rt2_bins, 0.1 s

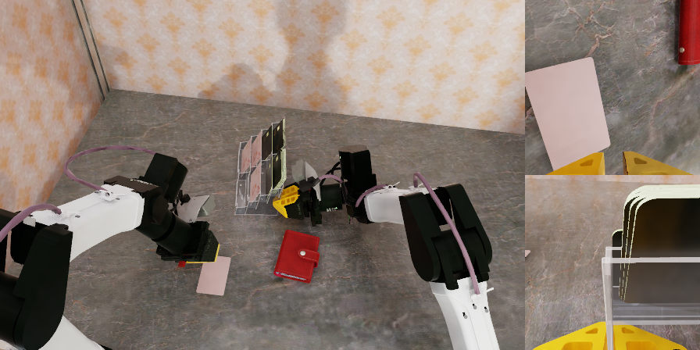R 437 72 44, -14 97 -20, 99 15 1, 2. L 266 181 76, 16 -49 -86, -10 -87 48, 10. Camera -193 -1 868, 64 11 -76, 17 -99 0

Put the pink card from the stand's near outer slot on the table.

0 128 128 128 128 128 128 255 130 126 125 142 132 126 225
